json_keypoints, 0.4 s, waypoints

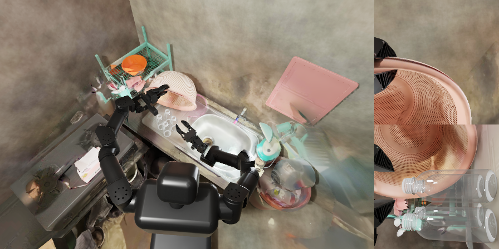R 561 52 171, 74 67 1, -67 74 0, 41. L 718 138 364, 66 -75 2, 2 -1 -100, 11. Camera -122 -47 1397, 49 3 -87, 7 -100 0
{"right": {"points": [472.4, -29.1, 169.5, 581.5, 29.4, 170.7, 540.4, 74.4, 170.7]}, "left": {"points": [639.2, 227.8, 362.4, 718.6, 137.6, 348.7, 718.1, 137.8, 379.8]}}

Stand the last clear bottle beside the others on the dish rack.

{"right": {"points": [387.6, -97.3, 186.3, 496.3, -37.9, 187.1, 454.8, 6.7, 187.1]}, "left": {"points": [639.1, 227.9, 362.4, 718.4, 137.6, 354.3, 718.1, 137.8, 374.3]}}
